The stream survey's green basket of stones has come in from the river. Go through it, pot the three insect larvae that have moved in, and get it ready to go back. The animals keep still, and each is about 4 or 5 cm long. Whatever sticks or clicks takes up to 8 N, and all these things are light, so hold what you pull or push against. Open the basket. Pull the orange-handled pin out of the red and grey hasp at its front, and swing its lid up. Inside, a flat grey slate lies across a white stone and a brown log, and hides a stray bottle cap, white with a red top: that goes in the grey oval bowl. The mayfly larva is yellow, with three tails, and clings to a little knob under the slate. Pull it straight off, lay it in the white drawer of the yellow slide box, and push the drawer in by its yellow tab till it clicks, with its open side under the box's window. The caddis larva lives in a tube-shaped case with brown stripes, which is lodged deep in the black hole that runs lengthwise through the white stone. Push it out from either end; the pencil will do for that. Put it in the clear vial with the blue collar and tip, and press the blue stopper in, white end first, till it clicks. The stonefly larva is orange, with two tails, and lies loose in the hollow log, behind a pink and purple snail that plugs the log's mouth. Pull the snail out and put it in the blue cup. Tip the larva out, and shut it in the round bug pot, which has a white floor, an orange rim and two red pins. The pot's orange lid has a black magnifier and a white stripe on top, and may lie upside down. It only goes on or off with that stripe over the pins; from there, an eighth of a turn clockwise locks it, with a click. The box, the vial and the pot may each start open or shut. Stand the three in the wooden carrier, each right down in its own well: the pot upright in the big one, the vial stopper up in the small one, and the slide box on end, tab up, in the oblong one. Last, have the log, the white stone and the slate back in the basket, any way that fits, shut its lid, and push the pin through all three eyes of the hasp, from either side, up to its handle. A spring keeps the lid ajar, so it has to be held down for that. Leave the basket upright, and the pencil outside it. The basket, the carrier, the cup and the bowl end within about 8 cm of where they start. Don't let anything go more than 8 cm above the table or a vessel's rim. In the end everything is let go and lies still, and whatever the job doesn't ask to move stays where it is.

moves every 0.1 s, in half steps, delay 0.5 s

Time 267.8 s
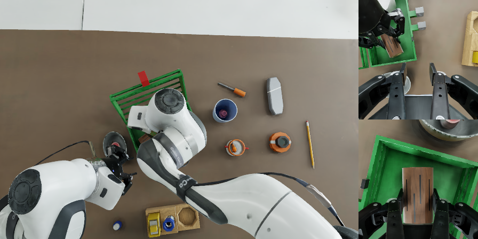C580 R480715268479596484440501580045e570611194 L469684243534594508522500403041e399579138

R501498495
R501498495
R501498495
R501498495500500500520
R501498495500500500520
R501498495500500500520
R501498495500500500513
R501492497
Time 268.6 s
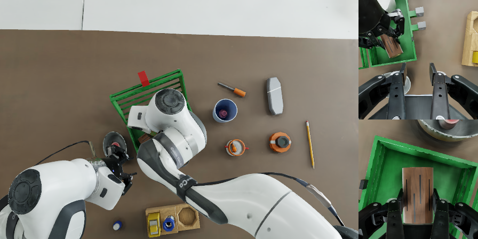C580 R480715269479596484440500580045e570611194 L469684243534594508522500403041e399579138

R502490499
R503490501
R503490501
R503490501
R503490501
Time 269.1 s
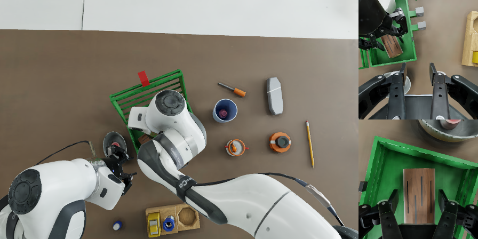C580 R480716268479596484440500580065e570611194 L469684243534594508522500403041e399579138

R503490501
R503490501
R510462506
R517436509
R533414508
R548400506498500497500
R579400499500500493500
R607408492502502492500
R616432484501502490500
R618452479501502490500
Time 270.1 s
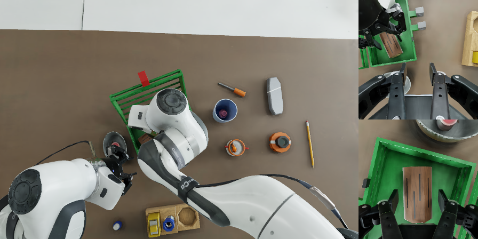C580 R481712269478596485441499581065e571609193 L469684243534594508522500403041e399579138

R613466475501502490500
R582480477500502493500
R580488478500502493500
R584494480502502492500
R595494483502502492500
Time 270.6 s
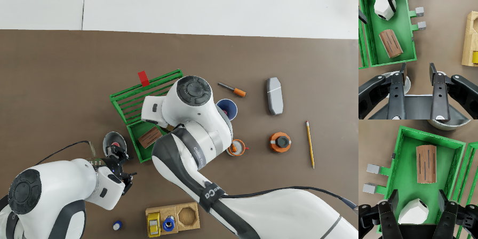C580 R495694272480597487442499581065e578599187 L469684243534594508523500403041e399579138

R579494488503502493500
R584494489504502495500
R587494490506502494500
R597496491506502494500
R578496493504502495500
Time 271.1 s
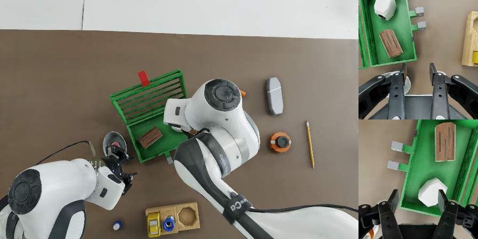C580 R510691269484598488442500582065e584592179 L469684243534594508523500403041e399579138

R580494494506504494500
R583494495507504496500
R594494493507504496500
R578492493507502496500
R580492494506502494500
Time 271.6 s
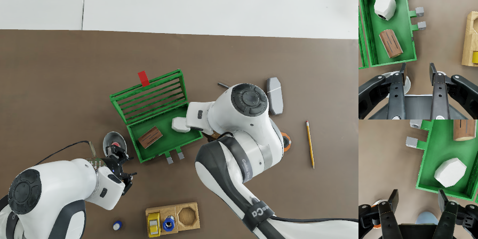C580 R526691267488599490443502582065e588588173 L469684243534594508523500403041e399579138

R582490493506502494500
R592492494506502494500
R578492498507502496500
R582492497508502493500
R586490495508502493500
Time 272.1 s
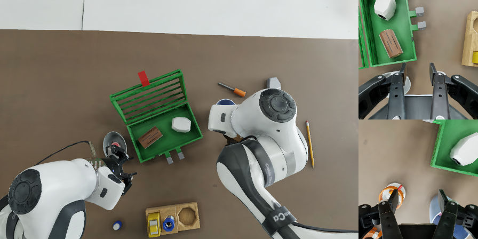C580 R541691267490599492444502583065e591585167 L469684243534594508523500403041e399579138

R595490495508502493500
R580490497508502493500
R585492498508502493500
R590494498508502490500
R599498499508500490500
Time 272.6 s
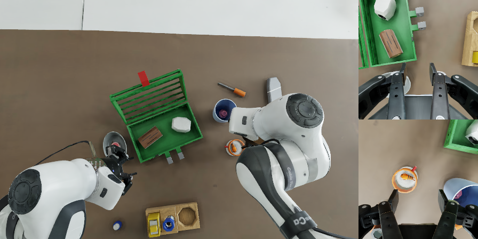C580 R555691265492599493446501584065e594583162 L469684243534594508523500403041e399579138

R583496499508500490500
R585504498507500489500
R588510499507500489500
R597518498509500488500
R582514500507500489500
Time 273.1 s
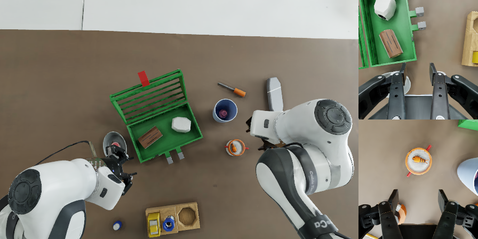C580 R569691264494600495447501585065e596581157 L469684243534594508523500403041e399579138

R582520497506500490500
R576524499505498492500
R577526501505498492500
R573526501505498492500
R554516505505498492500
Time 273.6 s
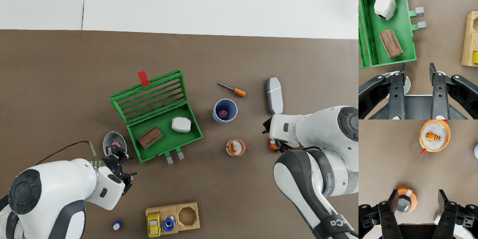C580 R583694263496600498449500586065e598580155 L469684243534594508523500403041e399579138

R537520508503496493500
R527522510502496492500
R522524510502496492500
R522526513500498493500
R521524515501498495500
